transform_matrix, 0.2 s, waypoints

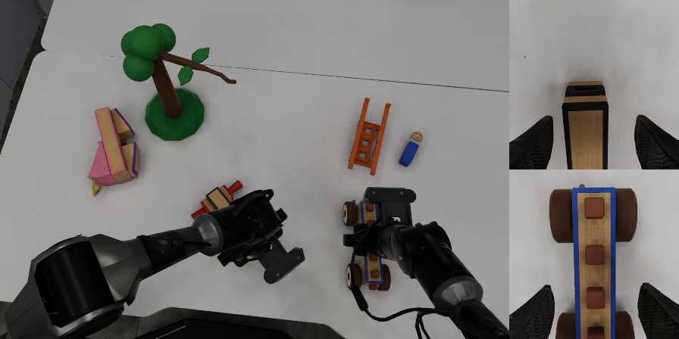R 290 -224 99, 26 3 -97, 12 -99 0, 55. L 248 3 59, -2 3 -100, -72 69 4, 55. Camera 108 -23 870, 34 5 -94, 15 -99 0
right matrix: 0.958 0.124 0.258 0.290 0.119 -0.992 0.034 -0.224 0.260 -0.002 -0.966 0.099; gripper: 0.055
left matrix: -0.691 -0.723 -0.018 0.248 -0.723 0.690 0.033 0.003 -0.011 0.036 -0.999 0.059; gripper: 0.055

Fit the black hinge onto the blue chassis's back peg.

right matrix: 0.956 0.127 0.264 0.293 0.121 -0.992 0.037 -0.223 0.267 -0.004 -0.964 0.084; gripper: 0.056
left matrix: -0.690 -0.724 -0.012 0.253 -0.724 0.689 0.021 0.001 -0.007 0.023 -1.000 0.050; gripper: 0.056
